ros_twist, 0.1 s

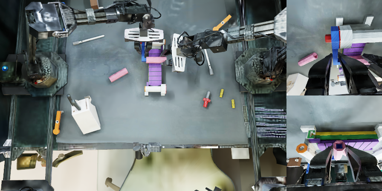R 43 -50 64, 0 49 -87, -100 0 0, 25. L 77 33 72, -25 1 -97, -3 -100 0, 11. Camera -291 28 1039, 18 1 -98, -1 -100 -1

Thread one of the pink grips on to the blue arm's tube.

right_twist: {linear: {x: 0.002, y: -0.006, z: -0.002}, angular: {x: -0.01, y: -0.05, z: -0.06}}
right_gripper: {position: 0.039}
left_twist: {linear: {x: 0.000, y: 0.000, z: 0.000}, angular: {x: 0.00, y: 0.00, z: 0.00}}
left_gripper: {position: 0.000}
